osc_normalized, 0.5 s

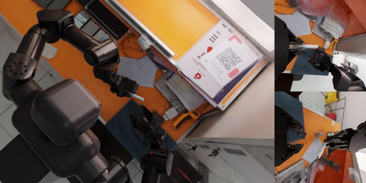R 264 -98 79, 21 84 -50, 98 -17 12, 53. L 291 -22 159, 17 -49 -85, -94 -34 1, 13. Camera 173 -193 1317, 13 13 -98, 72 -69 0

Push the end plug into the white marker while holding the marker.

[-0.044, 0.033, -0.052, 0.026, 0.116, -0.097, -0.11, 0.000, 0.000, 0.000, 0.000, 0.000, 0.000, 1.00]
